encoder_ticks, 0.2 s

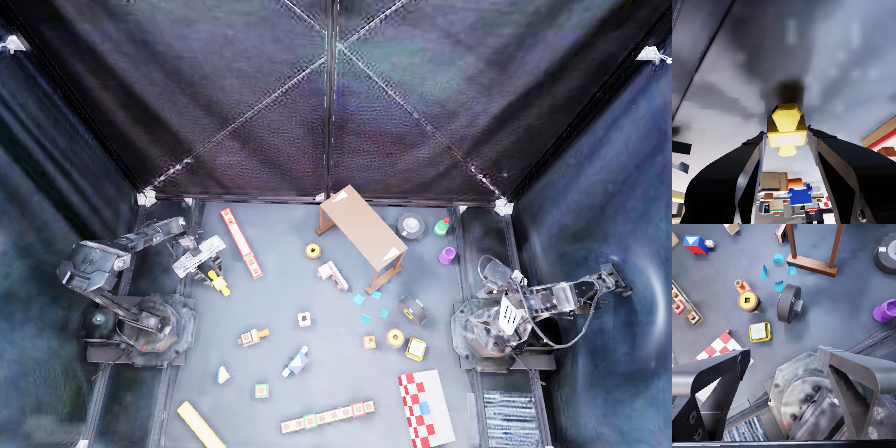R joints 22 -72 43 -17 92 49, 24 -365 254, 12 52 -85, 86 -48 -17, 61. L joints 75 0 51 -29 59 -38, 153 329 24, -38 -33 -87, 66 -75 0, 30. Camera -228 6 1245, 42 -3 -91, 1 -100 3
2295,1226,2533,1852,3092,2610,61,2901,2049,2632,1716,2717,1616,30

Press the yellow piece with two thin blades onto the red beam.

2295,1226,2533,1852,3092,2610,61,2901,2049,2632,1716,2717,1616,17
